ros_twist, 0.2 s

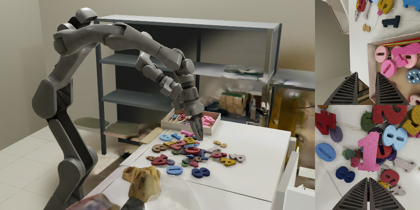R 687 -176 114, 33 -19 -93, 31 95 -8, 1. L 565 204 124, 84 -9 -53, -53 5 -85, 44. Camera 1018 -1670 832, -32 88 -34, 94 34 0

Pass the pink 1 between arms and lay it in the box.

right_twist: {linear: {x: -0.007, y: 0.070, z: 0.010}, angular: {x: 0.18, y: -0.02, z: 0.14}}
right_gripper: {position: 0.000}
left_twist: {linear: {x: 0.002, y: -0.102, z: 0.033}, angular: {x: -0.06, y: -0.01, z: -0.45}}
left_gripper: {position: 0.045}
